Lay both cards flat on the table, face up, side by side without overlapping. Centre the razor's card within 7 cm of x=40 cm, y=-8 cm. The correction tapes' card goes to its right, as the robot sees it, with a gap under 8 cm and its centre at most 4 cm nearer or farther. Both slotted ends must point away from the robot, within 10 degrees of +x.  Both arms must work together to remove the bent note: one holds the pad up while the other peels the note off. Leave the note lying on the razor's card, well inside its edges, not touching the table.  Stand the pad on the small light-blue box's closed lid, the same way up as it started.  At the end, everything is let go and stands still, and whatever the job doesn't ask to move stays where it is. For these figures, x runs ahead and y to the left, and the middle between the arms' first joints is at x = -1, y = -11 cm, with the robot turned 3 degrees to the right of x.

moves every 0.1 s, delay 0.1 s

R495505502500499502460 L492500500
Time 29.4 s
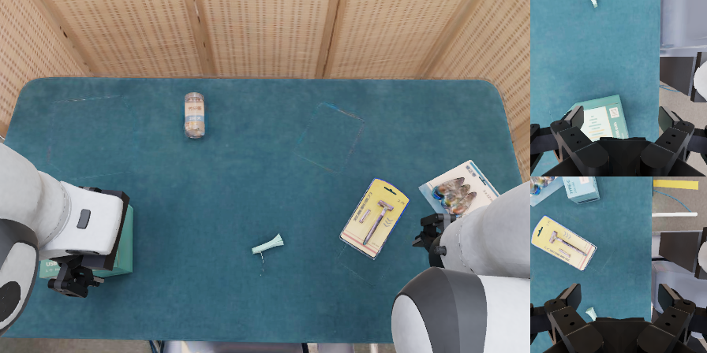C567 R565643267500600499494499400085e557556151 L442641276500600498493499400085e431557159

R490510505499498504460 L484500500
R477522511499495508460 L476500501
R465534517498493512471 L469500501
R455547522497490516485 L473500500
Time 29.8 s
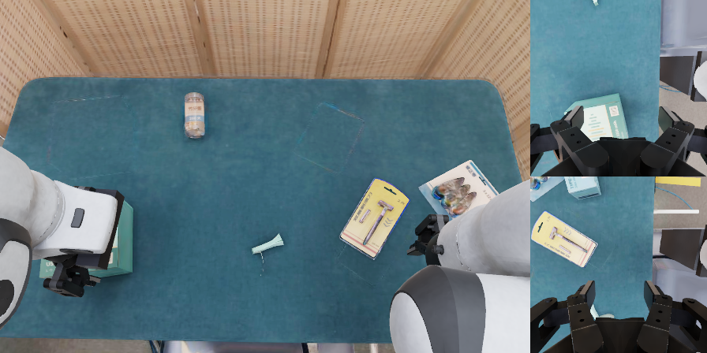C567 R561645269495600499497499400044e558555154 L439641276501600498494499400085e431557159

R450555525496489518500 L481500500
R448559527495489519500 L489500500
R448560528495489519500 L493500499
R448559529495489519500 L493500499
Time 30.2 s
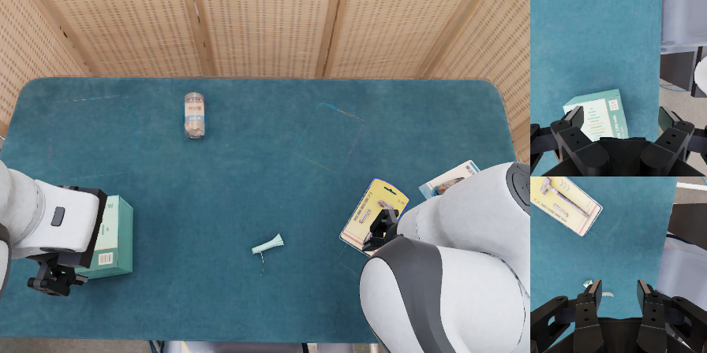C567 R546660275477597496508498400040e561551169 L436641277502600498494499400085e431557159

R449557530495489518500 L493500499
R450556532496489518500 L493500499
R450556533496489517500 L493500499
R450557534496488517500 L494500499
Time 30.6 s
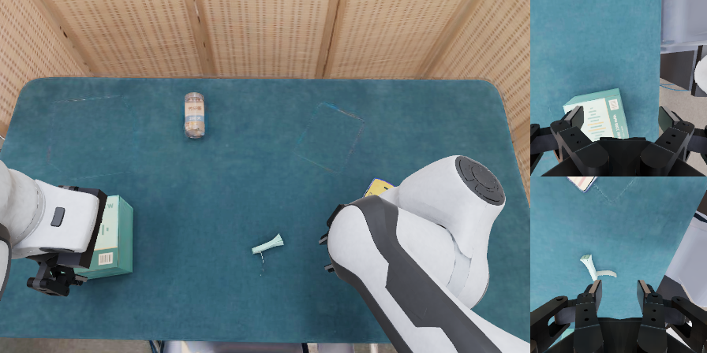C567 R531675281459590489519497402040e560550191 L435641277501600498493499400085e431557159

R450558534497488517500 L495500499
R453556533497489516500 L497500499
R454553530497490516500
R462542524497492513500
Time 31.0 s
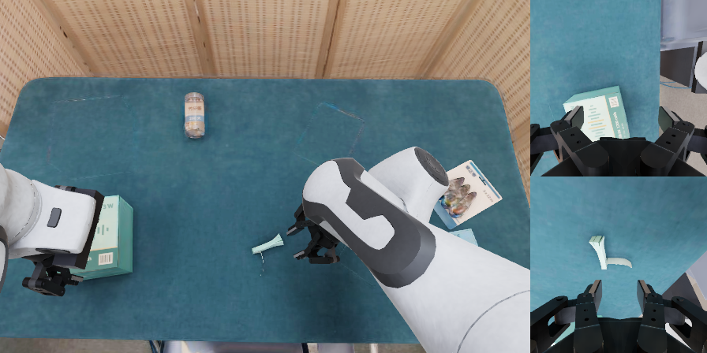C567 R517689289446582482530499405040e554555214 L434641277500600498492498400085e432557159

R469532520497493511500
R480519514498496507500
R487508509499498505500
R493502505500499504500
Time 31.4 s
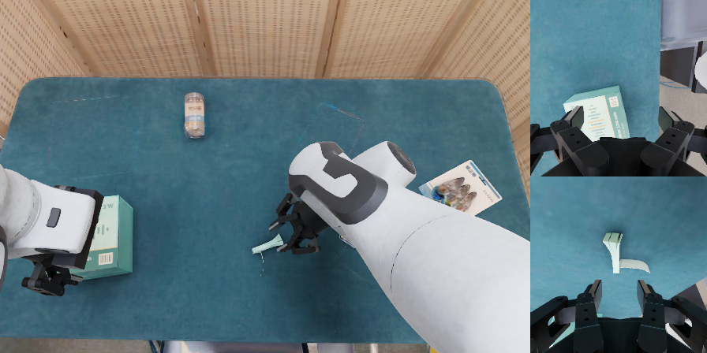C567 R511698294442578477535499406040e550561227 L434641277500600498492498400085e432557159

R495499502500499503500
R495499501500499503500
R496499500
R496499500
R496500500
R496500499
R496500499
R496500499
R496500499
R496500499
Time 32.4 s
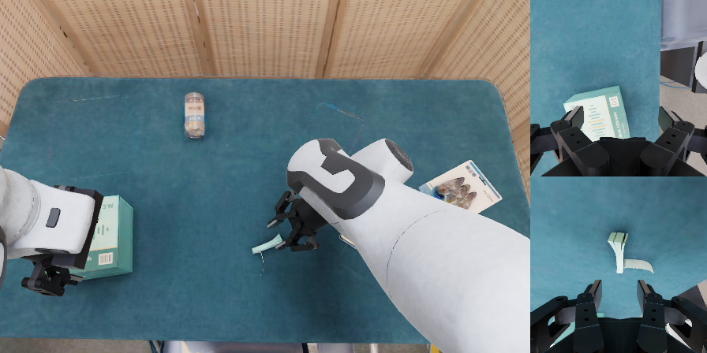C567 R510697294442578477536499407040e550561228 L434641277500600499492499400085e432557159

R497500500
R498501501
hold
R500502501
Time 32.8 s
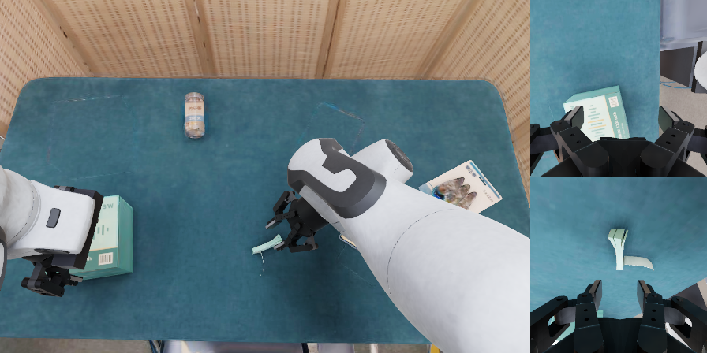C567 R510697294440577477536500407040e550561228 L434641276500600498492498400085e432557159

R500502501
R499502501
R499502501
R499502501
R500502501
R500502501
R501502501
hold
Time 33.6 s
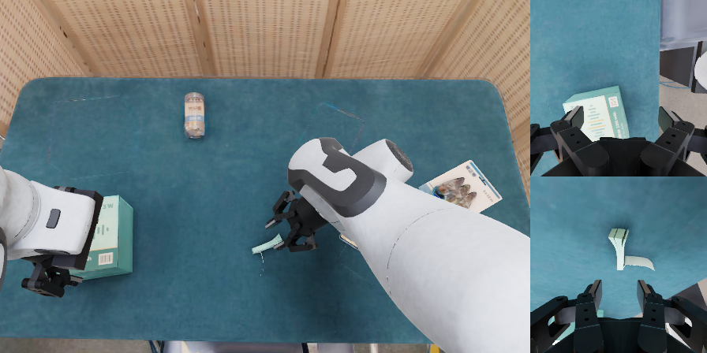C567 R509697294440577477536500407040e550562228 L434641276500600498492498400085e432557159

hold
hold
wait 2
R497508498
R494517497
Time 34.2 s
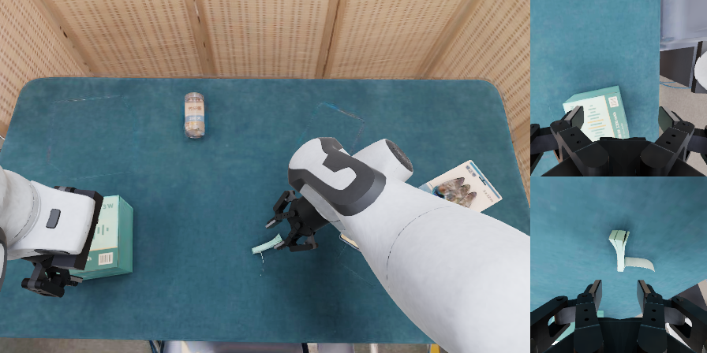C567 R509698294440577477536500407040e550562229 L434641276500600498492498400085e432557159

R492525496
R493530496
R495530498
R497524500
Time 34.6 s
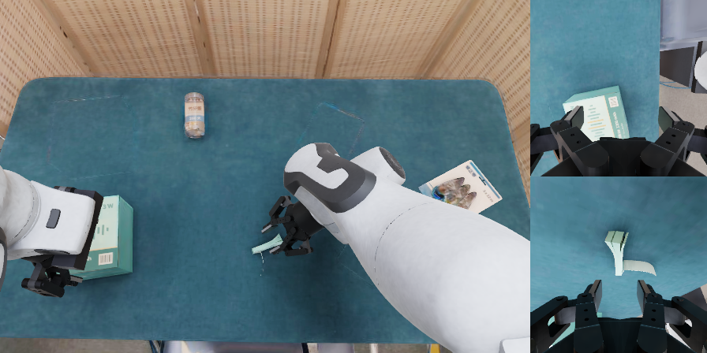C567 R507704292439575476536499407040e549564232 L434641276500600498492498400085e432557159

R499519503
R501515504
R502513505
R502512504
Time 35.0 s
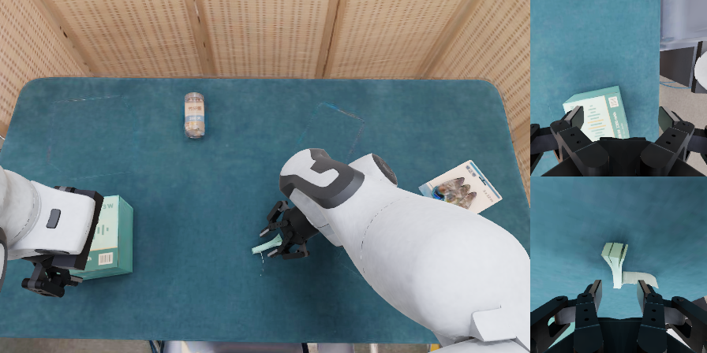C567 R506709292439575475536499407040e548567235 L434641276500600498492498400085e432557159

R502512503
R502512503
R502513503
R502510503
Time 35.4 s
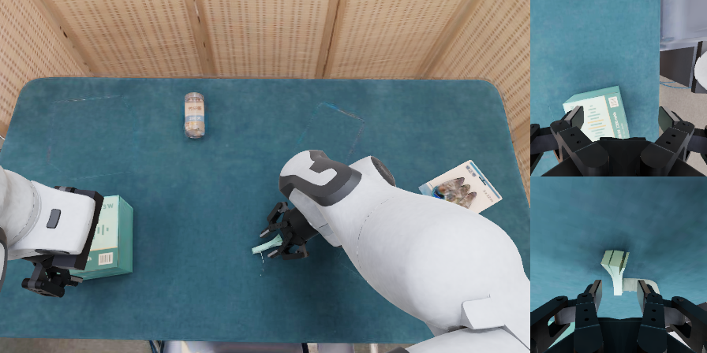C567 R506711292439575475536499407040e548569237 L434641276500600498492498400085e432557159

R502508503
R502505503
R502503504
R502502503
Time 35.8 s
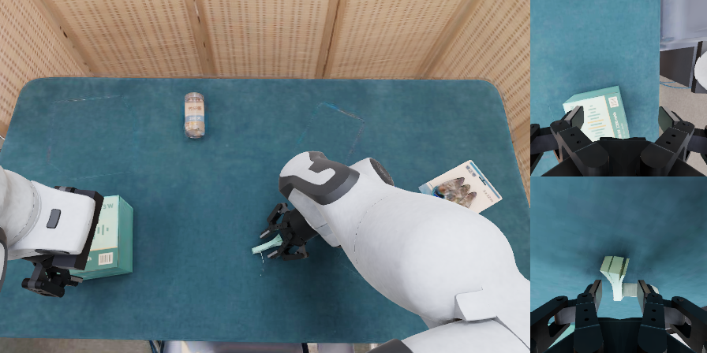C567 R506713292439575475536499407040e547569238 L434641276500600498492498400085e432557159

R502502503
R502503503
R502503503
R502503503
R502503502
R502503502
R501502501
R501502501
R502502501
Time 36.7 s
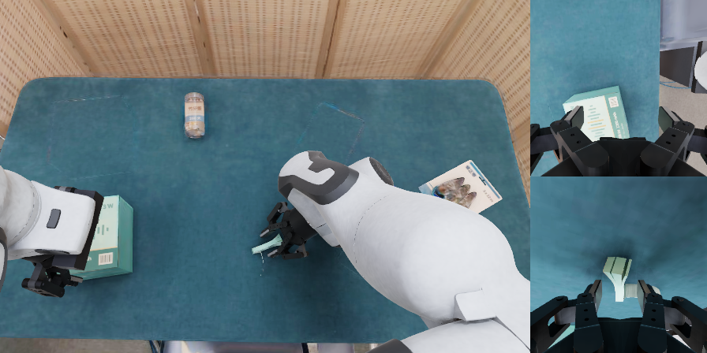C567 R506713293439576476536500407040e547569238 L434641276500600498492498400085e431557159

R502502501501501499460 L507502502501505500460
R502503501501501499460 L515504504502511501460
R502503501501500499461 L524506506503518501460
R502503500501500498475 L531509509504524502460
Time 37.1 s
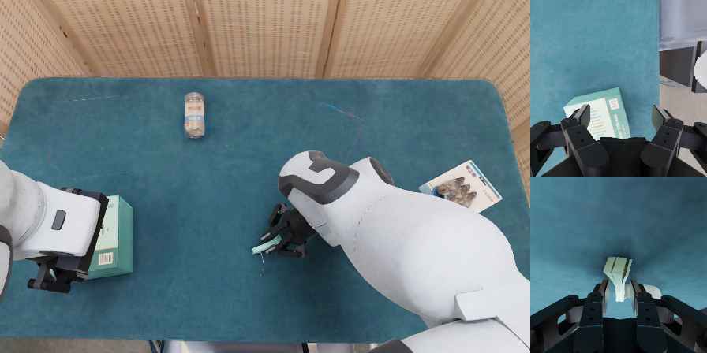C567 R506713293439576476536500407011e547569238 L437642276500600499486499401056e430557159

R501503500501500498489 L533511511505527502470
R501503500501500498489 L534512512505529503481
R501492500501500498489 L534512513505529503494
R502481500 L533513514505529503500
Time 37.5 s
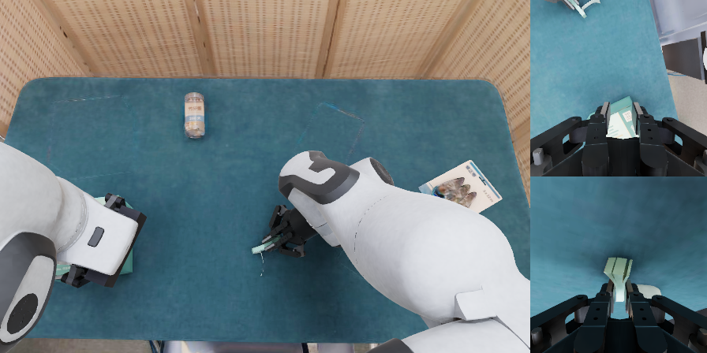C567 R506713293439576476536500407011e548569238 L448644278499600504461503408026e427557160

R503468501 L533513515505529503500
R505456501 L533515516504529503500
R512447504499508498490 L534516517504529503500
R519442504498515498490 L534516518504529504500
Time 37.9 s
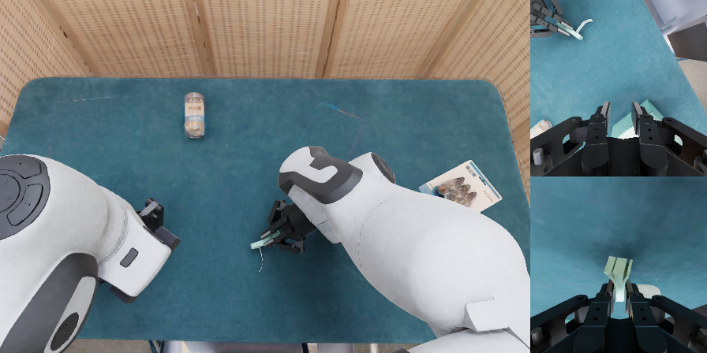C567 R505706296438576479535502406011e549566234 L458646279500600509437507423026e424556162

R519455499498514498490 L524514516502522503500
R523457497498517498490 L524513515502521503500
R523459499497520498490 L525513516503523503500
R519467498497517499490 L521511516503519503500
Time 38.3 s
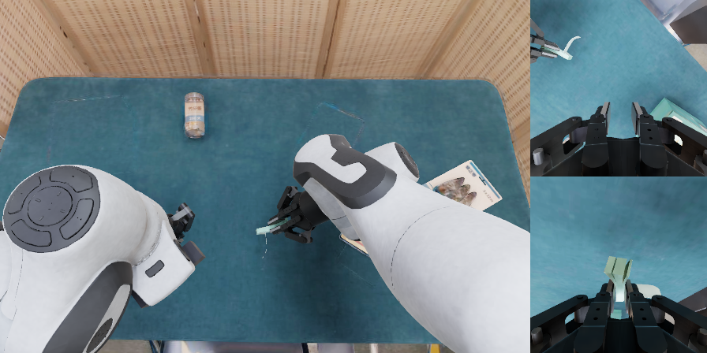C567 R511695300436576488520502402011e552561227 L466648281501599513422508438026e423555166

R521464502498519498490 L525512515503520503500
R522462504499522498490 L528513516503522503500
R518468502499519498490 L523512515502519503500
R517469500499518499490 L526513516502521503500
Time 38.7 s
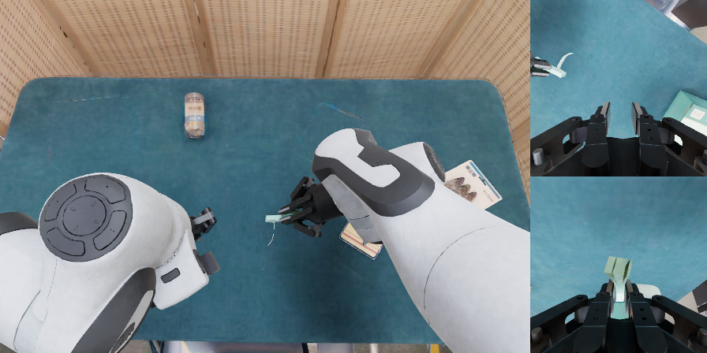C567 R516686305435576499503501400011e554557220 L473650283502599516412509454026e423553170

R516470498499517499490 L529513517503523504500
R513478496498513499490 L535514519504526504500
R509484493498509499490 L538515519504528504500
R505489491499506499490 L540516519503529504500
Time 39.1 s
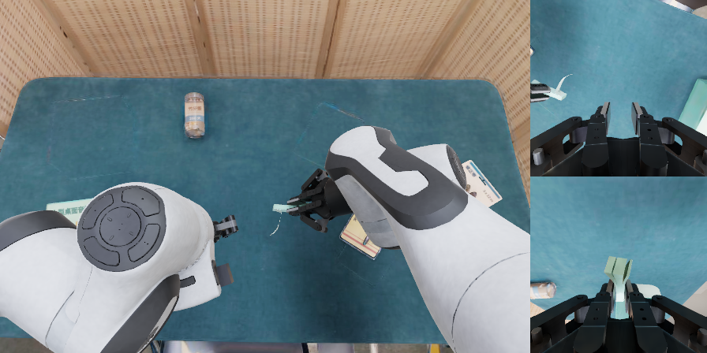C567 R519681307435576506492501400011e556555216 L481653284504598519403509476026e424552175

R503493491499504499490 L540517520503529504500
R503494491499504499490 L539518520503529503500
R502494491499503499490 L539519520504529503500
R502493491499503499490 L538521519504529503500
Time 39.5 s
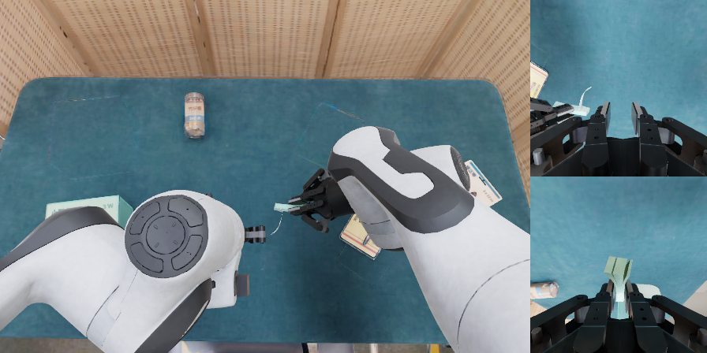C567 R519681306435576506491501400011e556554215 L492656286508597522400507504026e426550183

R502493492499503499490 L536522518504528503500
R502493492499503499490 L526518517502521503500
R502493492499503499490 L523518517502519503500
R502493492499503499490 L521516517502517503500
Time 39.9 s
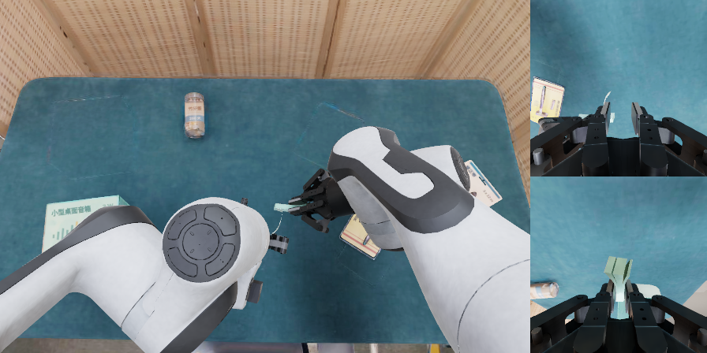C567 R519681306435576506491501400011e556554214 L500660287511597523404504527026e430549189

R502493492499503499490 L521516517503517502500
R502493492499503499490 L518515515502514502500
R502494493 L516514515502512502500
R501496495 L514513514502511502500
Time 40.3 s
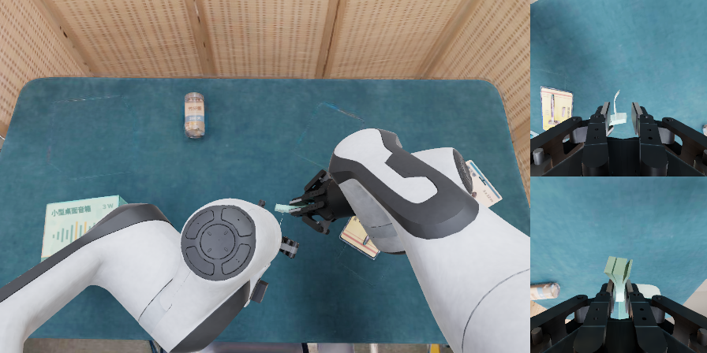C567 R520679305435576507488500401011e556554213 L505663288513596523408503539026e432549193

R500499497 L513512514502510501500
L513512514502510501500
L512513514501510501500
L513513514501509501500
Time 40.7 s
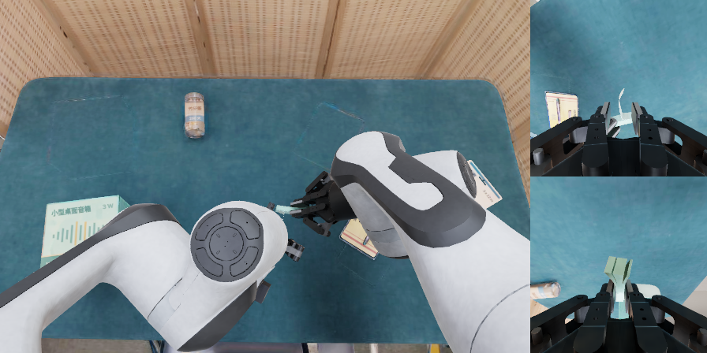C567 R520679304435576508488500401011e556553211 L508664288514596524412501547026e434548196

L511511513501507501500
L509510513501505501500
L507508512500504501500
L505507512500503501500
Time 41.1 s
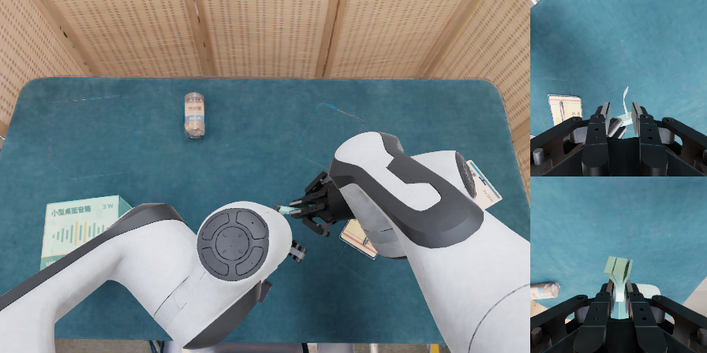C567 R520679304436576508488500401011e556553211 L509666289514596524414501550026e435548197

L505507512
L505507512
L505507512
L504508512
L504508512
L504508511
L504508512
L504507512
L504507512
L504507512
L504507511
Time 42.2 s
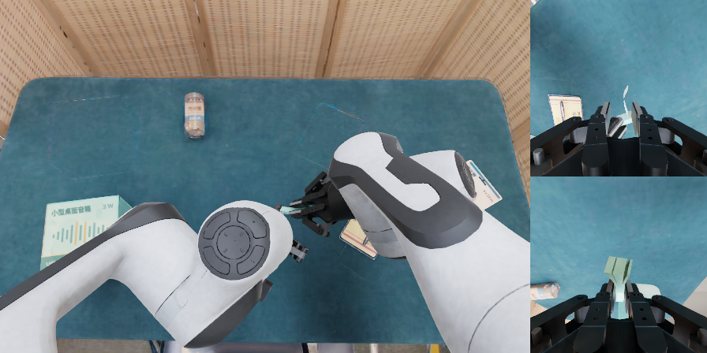C567 R520679304436576507488500401011e556553211 L509665289514596524414500551026e436549197

L504507511
L504507510
L504507509
L504506508
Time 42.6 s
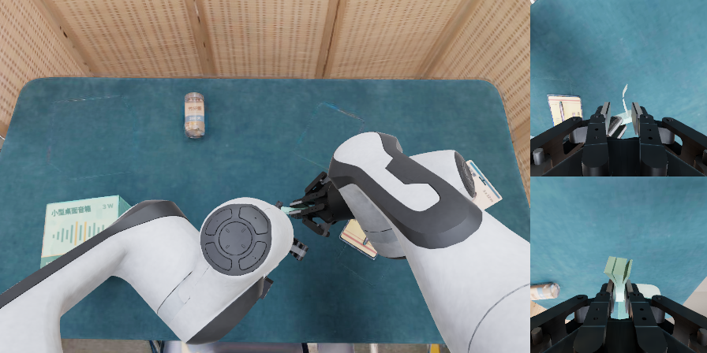C567 R520679304436576507488500401011e556553211 L509666290514596523414500551026e436549198

L503505507
L503504506
L502503505
L502502505
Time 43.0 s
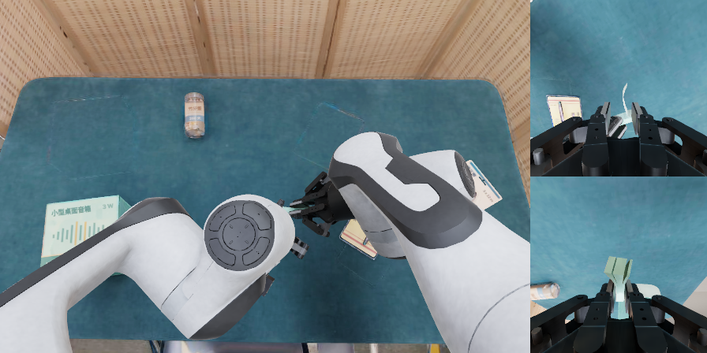C567 R520679304436576507488500401011e556553211 L510667291514596523414500552026e437549200

L502502504
L502502504
L502502504
L502510506
L501518508
L501525510500502499500
L501528510
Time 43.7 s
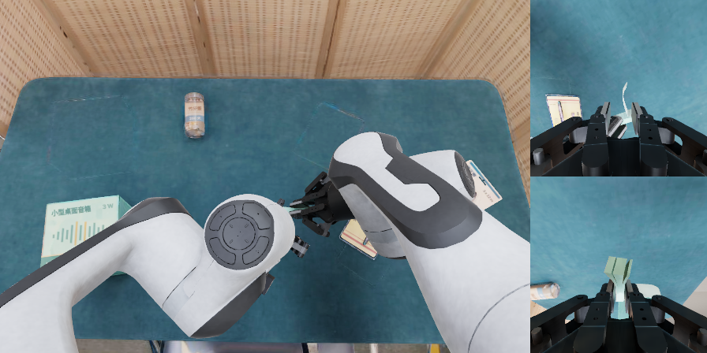C567 R520679304436576507488500401011e556553211 L510669292514596524415500552026e439549202

L501526508
L502522506
L503516505
L504512504
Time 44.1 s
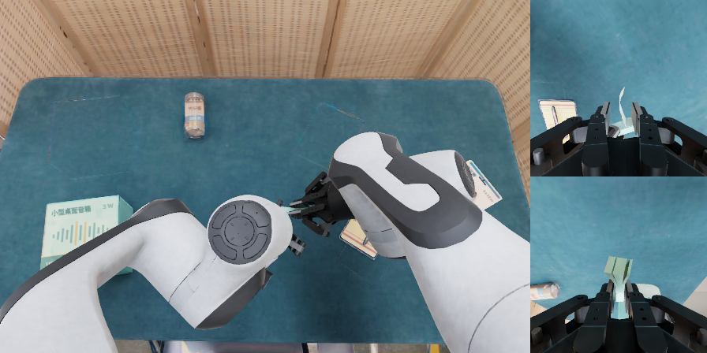C567 R520679304436576507488500401011e556553211 L510676294514596523416500554026e443550207

L504509504
L504509505
L503510505
L503510505
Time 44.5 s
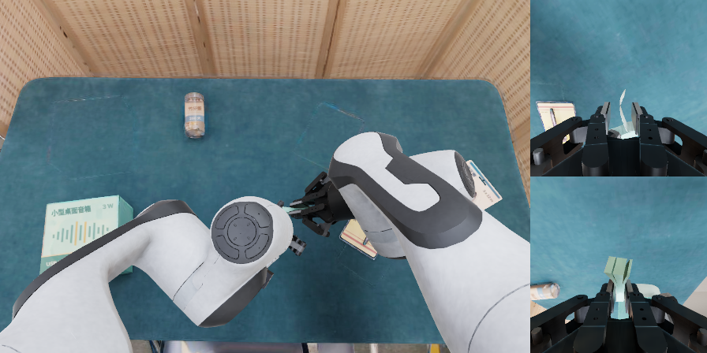C567 R520679304436576507488500401011e556553211 L511678294515596523416500554026e445550209

L503508504
L502506504
L502503503
L502502503
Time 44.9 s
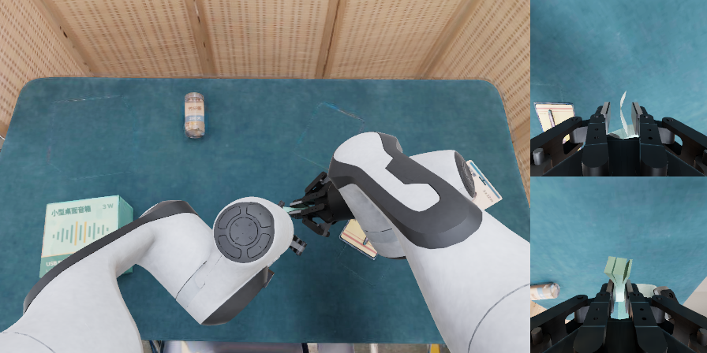C567 R520679304436576507488500401011e556553211 L511680295515596523416500554026e446551210

L502501503
L502501503
L501501502
L501502502
L501502502
L501502502
L501502502
L501502502
L501502502
L501501502
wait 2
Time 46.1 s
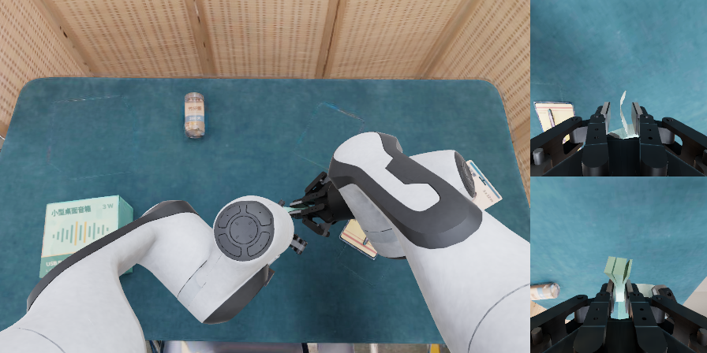C567 R520679304436576507488500401011e556553211 L511681295515596523416500554026e446551211

hold
hold
hold
L500500499500500500474
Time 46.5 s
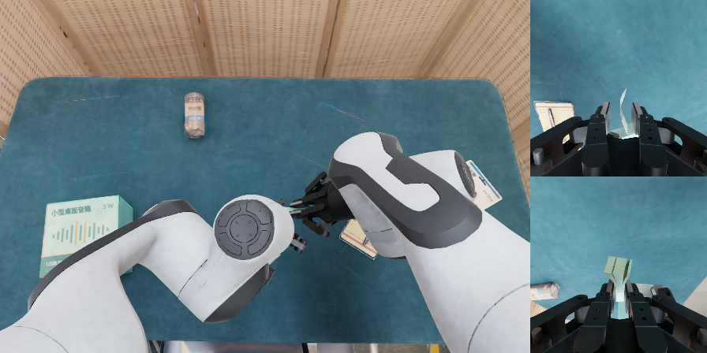C567 R520679304436576507488500401011e556553211 L511681295515596523415501553026e446551211

L500501499500500500474
L500501499500500500475
L500501499500500500488
R498499499
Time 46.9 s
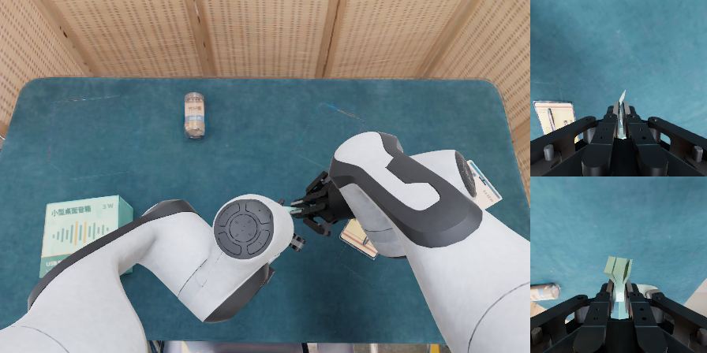C567 R520679304436577508488500401011e556553211 L511681295515596523415501553004e446551211

R498499499
R498499499 L499500498500505500500
R498499499 L497500498500510500496
R498499499 L494500498500516500496
R498499499 L492500497501520500496
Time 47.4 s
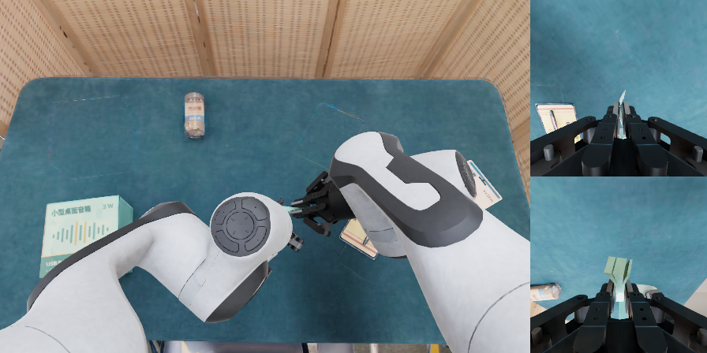C567 R521679305436577508488500401011e556553212 L511681296517596521420501560004e446551211

R497499499 L491500496501523501496
R497498499 L490499496501524501496
R497498498 L487498489501517500496
R497498498 L483498483500510500496
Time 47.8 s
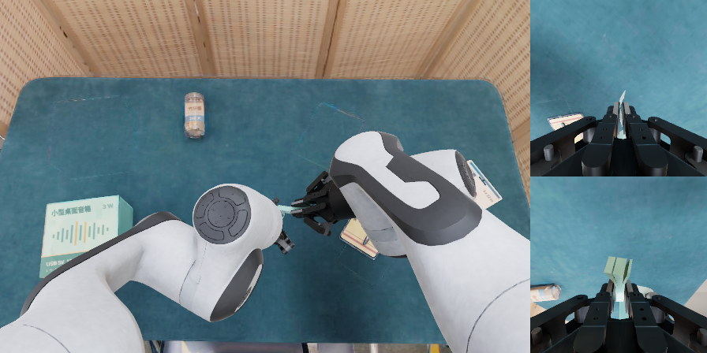C567 R521679305436577508488500401011e556553212 L509681297521596518436500577004e446551211

R497497498 L477498478499504500496
R498497498 L471498474499501500496
R501497500 L459500476499496501496
R502497499 L451500481499492501496
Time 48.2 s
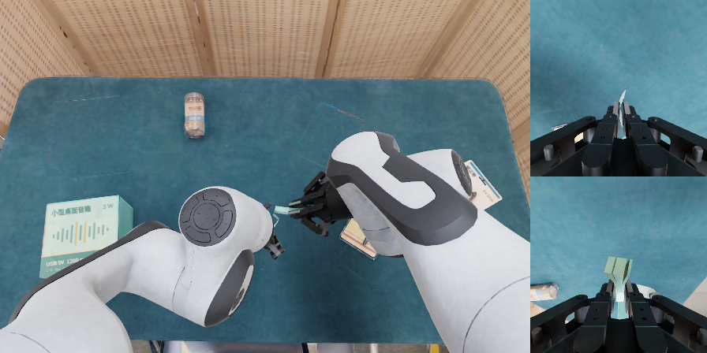C567 R519680304436577507489499401011e556553212 L503683293521596517436500577004e444550209

R502497499 L452498486500490500496
R509497498 L450497489500488500496e467496479
R515496498501502500490 L449497490500487500496e467496480
R521496497501503500490 L449498489499485500496
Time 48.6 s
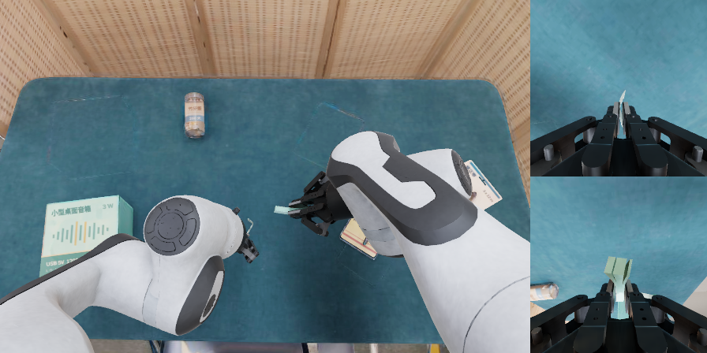C567 R520680305436577507488499401011e556553212 L488685293517597518428500570004e439549207

R520496496501503500490 L465496488499489499496
R529495493501504500490 L467497487500489500496
R537494489501505500490 L464498488500488500496
R546492486501506500490 L456499489500486500496
